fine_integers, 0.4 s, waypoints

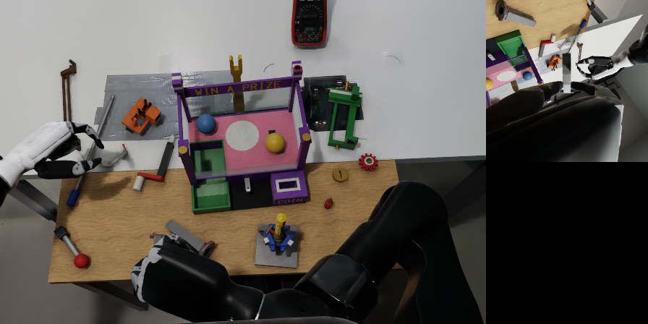R 279 119 279, 63 42 -66, -11 88 46, 9, tips -6 94 166, -6 131 175, -16 97 119, -34 98 119, -51 98 109. L 487 253 160, 4 -74 -67, 96 -15 22, 16, tips -13 98 168, -14 141 176, 1 103 122, 22 107 121, 38 110 118. Camera 149 -7 872, 40 1 -92, -3 -100 -3
27877,11861,27901,758,23696,6282,915,-567,9370,16635,-567,13056,17476,-1632,9654,11930,-3394,9763,11906,-5083,9776,10874,48655,25284,15960,18876,14667,-6031,1614,-1329,9775,16843,-1436,14142,17577,113,10309,12155,2183,10678,12083,3761,10985,11771

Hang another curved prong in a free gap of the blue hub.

31837,3492,20029,2435,20323,3656,0,-566,9335,16649,-568,13085,17486,-1631,9655,11926,-3393,9764,11899,-5083,9776,10874,51792,30460,8648,18960,17662,-3964,2100,-1324,9837,16823,-1430,14061,17556,112,10310,12149,2183,10678,12083,3760,10985,11771
